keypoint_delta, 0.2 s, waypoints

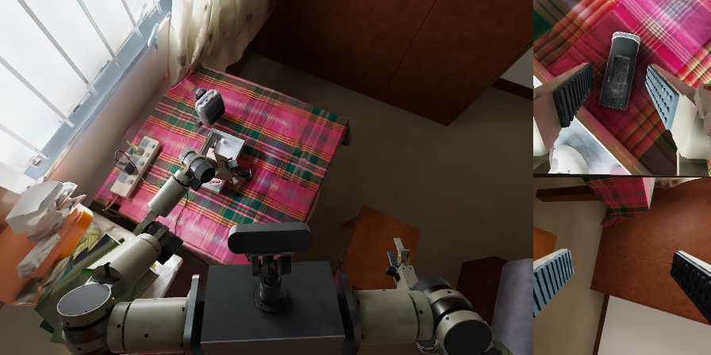R 458 1152 185, -3 39 92, -2 -92 39, 76. L -96 1216 481, 47 87 17, 33 0 -94, 46. Camera 1248, 1 93 36, 100 -1 0

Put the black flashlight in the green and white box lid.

L502503500498499505502499496
